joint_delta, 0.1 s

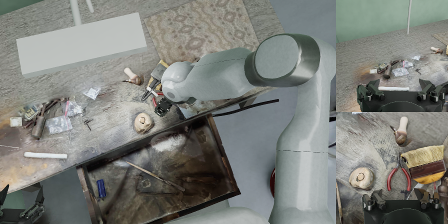R joints 40 72 -118 90 128 -26 12, 477 -95 44, 12 11 -99, 65 -76 0, 75. L joints 117 -69 -72 -136 -25 33 32, 295 331 224, 78 -22 -58, -27 -96 1, 89. Camera 118 -10 1330, 25 -6 -97, -24 -97 0

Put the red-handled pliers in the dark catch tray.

R495504498492498506499501
